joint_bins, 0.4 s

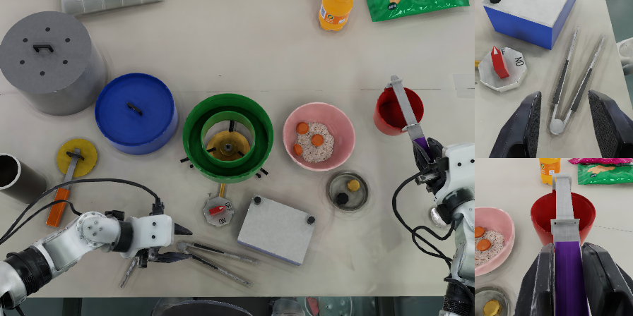R joints -26 -61 -1 22 50 23 35, 384 -299 133, 87 33 -36, 35 -94 1, 20. L joints -40 89 -65 -21 -51 -4 -38, 189 83 59, 4 -81 -59, -99 -11 7, 34. Camera 93 -16 923, 29 3 -96, 10 -99 0

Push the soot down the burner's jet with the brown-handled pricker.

128 128 128 128 128 128 128 0 130 160 128 88 94 159 183 103
